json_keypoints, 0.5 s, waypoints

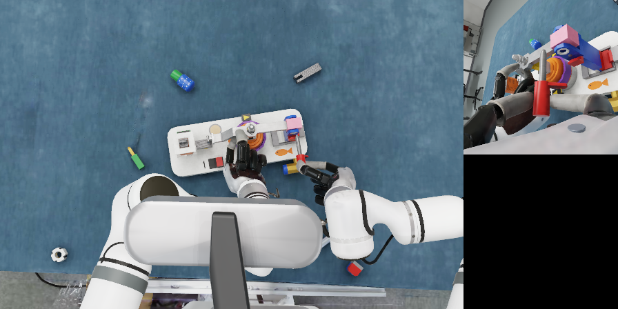R 329 -96 169, 61 65 -45, 10 -63 -77, 15, tips 0 97 119, -16 112 149, -14 79 81, -30 80 71, -46 83 61. L 401 29 130, 98 20 6, 2 19 -98, 10, tips -2 95 116, 20 108 143, 18 80 82, 34 81 71, 54 79 71. Camera 199 41 1120, 15 0 -99, 1 -100 0
{"right": {"points": [256.5, -174.9, 223.2, 327.3, -85.3, 182.4, 331.0, -107.4, 155.3], "thumb": [-0.3, 96.8, 119.4], "index": [-16.3, 111.9, 149.0], "middle": [-13.9, 79.2, 80.8], "ring": [-30.3, 79.7, 70.6], "little": [-45.9, 83.1, 61.0]}, "left": {"points": [284.0, 4.5, 122.7, 401.7, 31.4, 115.7, 401.0, 25.9, 144.7], "thumb": [-2.1, 94.7, 116.1], "index": [20.5, 108.1, 143.3], "middle": [18.0, 79.6, 81.5], "ring": [33.5, 80.8, 70.6], "little": [54.3, 79.0, 70.8]}}

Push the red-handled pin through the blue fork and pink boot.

{"right": {"points": [256.4, -175.2, 198.9, 328.3, -90.7, 152.3, 330.3, -103.2, 136.8], "thumb": [-0.4, 96.5, 120.0], "index": [-16.3, 111.8, 149.0], "little": [-45.9, 83.1, 61.1]}, "left": {"points": [280.2, 5.1, 120.0, 397.6, 31.6, 115.4, 397.5, 27.8, 135.0], "thumb": [-1.9, 94.4, 116.8], "index": [20.5, 107.7, 143.1]}}
